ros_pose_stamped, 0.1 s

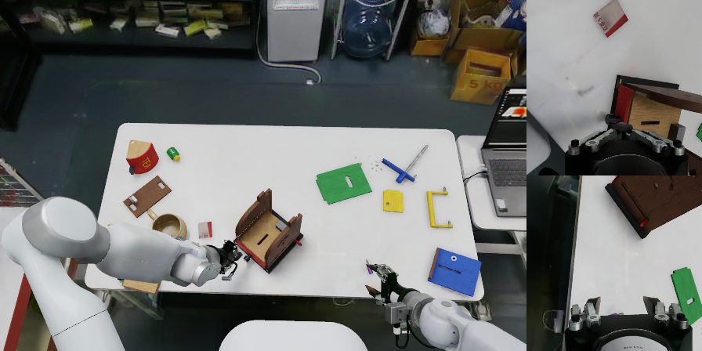R 380 -274 98, 54 37 -75, 81 2 59, 62. L 438 87 86, 35 -36 -86, 76 -42 49, 0. Camera 48 -13 1338, 46 3 -89, 3 -100 -2
right_pose: {position: {x: 0.3803, y: -0.2742, z: 0.0981}, orientation: {x: 0.613, y: 0.709, z: 0.338, w: 0.091}}
right_gripper: {position: 0.0617}
left_pose: {position: {x: 0.4377, y: 0.0870, z: 0.0859}, orientation: {x: 0.841, y: 0.475, z: 0.067, w: 0.252}}
left_gripper: {position: 0.0000}

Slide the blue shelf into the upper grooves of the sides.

right_pose: {position: {x: 0.3833, y: -0.2972, z: 0.0970}, orientation: {x: 0.631, y: 0.700, z: 0.324, w: 0.081}}
right_gripper: {position: 0.0627}
left_pose: {position: {x: 0.4378, y: 0.0869, z: 0.0859}, orientation: {x: 0.841, y: 0.475, z: 0.066, w: 0.251}}
